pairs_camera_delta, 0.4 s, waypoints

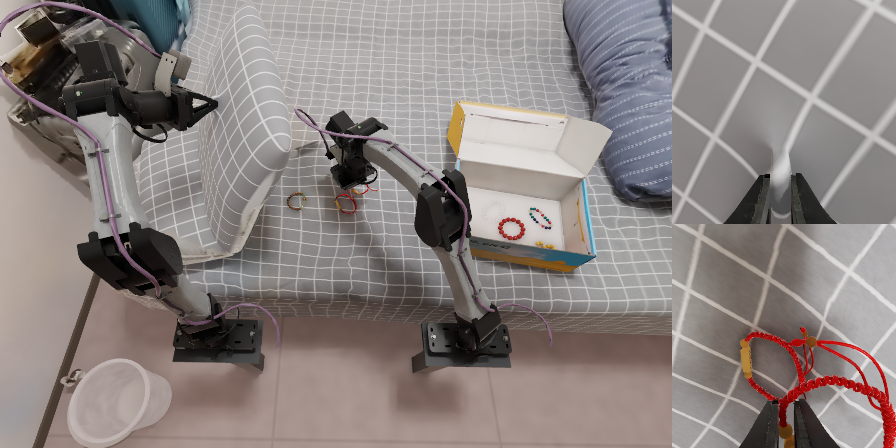R 34 -112 993, -11 34 94, 85 -45 26, 7. L -256 -244 712, 69 -29 66, 71 46 -53, 9. Camera 924, 2 -46 -89

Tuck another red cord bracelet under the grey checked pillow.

R: position x=-62 y=+27 z=+0 rotation rx=+4.1 ry=-4.1 rz=-3.1 grip=-5 | L: position x=+0 y=+0 z=+0 rotation rx=-0.1 ry=+0.0 rz=-0.1 grip=-9
